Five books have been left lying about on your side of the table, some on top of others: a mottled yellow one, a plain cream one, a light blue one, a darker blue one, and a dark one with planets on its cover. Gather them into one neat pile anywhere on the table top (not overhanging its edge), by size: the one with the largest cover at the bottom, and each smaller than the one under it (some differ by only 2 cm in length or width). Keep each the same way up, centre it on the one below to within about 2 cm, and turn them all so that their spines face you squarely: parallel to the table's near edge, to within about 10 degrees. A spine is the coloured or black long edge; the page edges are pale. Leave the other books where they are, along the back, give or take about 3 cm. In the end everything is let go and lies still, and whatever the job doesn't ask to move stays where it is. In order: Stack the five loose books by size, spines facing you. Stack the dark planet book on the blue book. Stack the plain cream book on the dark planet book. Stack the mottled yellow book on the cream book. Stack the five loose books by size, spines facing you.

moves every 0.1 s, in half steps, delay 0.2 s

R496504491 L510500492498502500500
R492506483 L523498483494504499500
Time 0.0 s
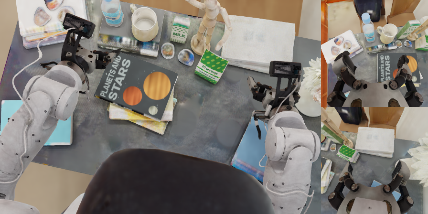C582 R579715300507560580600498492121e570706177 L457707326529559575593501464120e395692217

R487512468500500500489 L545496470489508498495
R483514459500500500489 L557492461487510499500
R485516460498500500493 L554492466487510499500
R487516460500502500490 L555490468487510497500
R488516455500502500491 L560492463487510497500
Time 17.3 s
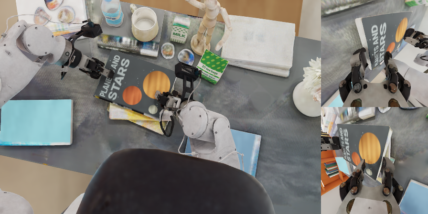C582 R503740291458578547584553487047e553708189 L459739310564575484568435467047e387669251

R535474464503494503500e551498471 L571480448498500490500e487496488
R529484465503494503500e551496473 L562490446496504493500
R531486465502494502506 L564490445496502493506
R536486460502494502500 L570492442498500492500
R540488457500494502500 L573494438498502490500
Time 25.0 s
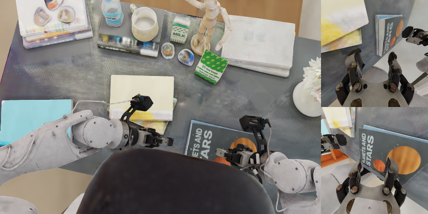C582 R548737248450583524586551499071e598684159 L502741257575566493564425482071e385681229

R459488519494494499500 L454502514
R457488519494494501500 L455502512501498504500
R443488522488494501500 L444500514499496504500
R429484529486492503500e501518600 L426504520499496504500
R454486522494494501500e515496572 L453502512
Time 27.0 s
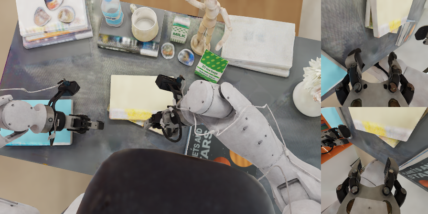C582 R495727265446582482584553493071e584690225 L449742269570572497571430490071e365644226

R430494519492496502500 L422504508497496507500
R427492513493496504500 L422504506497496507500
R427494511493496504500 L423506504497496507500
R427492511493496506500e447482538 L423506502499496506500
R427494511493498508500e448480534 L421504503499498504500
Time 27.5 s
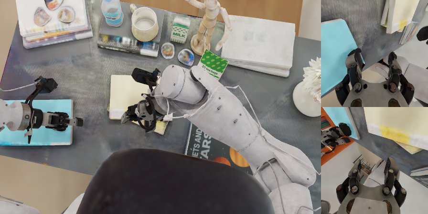C582 R476725268445579474583555491071e571687236 L430742271567574499574433493071e364634227

R431496513495498505500 L420506501497498505500
R428500509498500509500 L422506500497496507500
R426502508500502510500 L422504500497496507500
R427502505500502510500 L422504500497496505500
R427504505507504515500 L422504500497496505500
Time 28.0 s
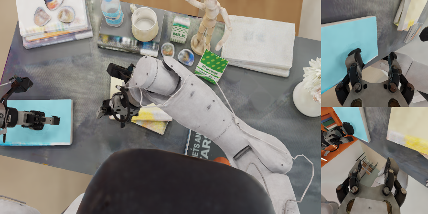C582 R459725271440574471579560489071e558686240 L412742272565576500576435496071e364628229

R427510503512506518500 L420506499497498507500
R430516498510508518500 L422504498499498506500
R430518498514508519500 L424504498499496504500
R430522498519508523500e474528465 L423504496497496505500
R448516495514506517500 L440504498497496505500
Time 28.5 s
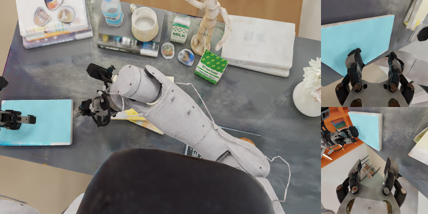C582 R441728273428567482569572493071e548690235 L393743273563578500578437498071e364628229

R459520490511506514500 L451504498
R460520496514506516500 L457502499
R464522493512504516500 L459502500498498502500
R470518494511502512500 L468500505
R478518494506502507500 L477500505
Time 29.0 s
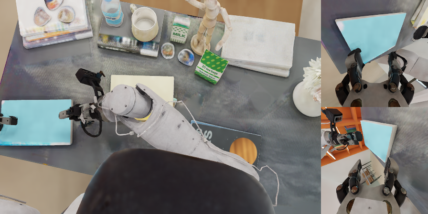C582 R430733273418557495557582500071e543695229 L380743272561579499579439501071e364630228

R485514495503502505500 L485500505
R489514496505502505500 L489500504
R489512496505500505500 L491498506502498502500
R491512496 L491498504
R489510498503500503500 L490500500
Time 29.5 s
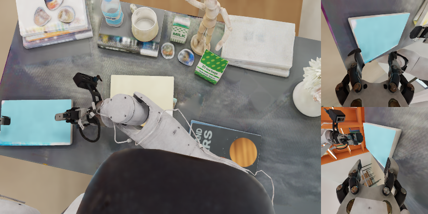C582 R426737272415552499552585503071e541697225 L376743272560580500580440502071e364632228

R489508498503502505500 L489502496
R493506497 L494500499
R497502497
hold
hold
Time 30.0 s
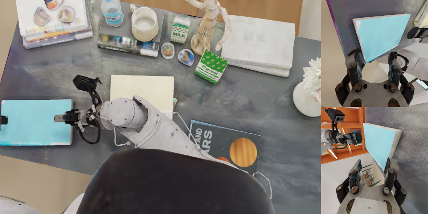C582 R425739272414550501550586504071e540697224 L374743272560580500580440502071e364633227

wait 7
R500508500 L500510498
R498518500 L500518498
R500534500 L502530500
R500542498 L503536505
R491530498500500498492 L511526506500500500492
R484514499500500498492 L516512507500500500492
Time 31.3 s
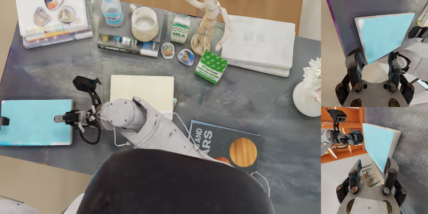C582 R424743272413549501549587505071e539697224 L374749271560580500580440502071e364637227

R484504499500500500484 L513504505500500500484
R492502500500500498488 L509502502500500500488
R494498499500500500482 L511496504502500498481
R493490497500498502487 L515494503501500496485
R497468497500498502491 L525470501501500496490
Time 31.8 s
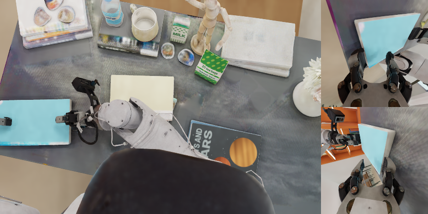C582 R423746272414551501552586504051e537696224 L374750272558582500582442502053e364637227

R501444494 L535446501501500494495
R527428494502500502500 L564440501501504494500
R556426492502502500500e575514498 L591444497500506492500
R564448493502502500500e574512494 L603464494498506492506
R561470489504500499500 L598486491498506492500
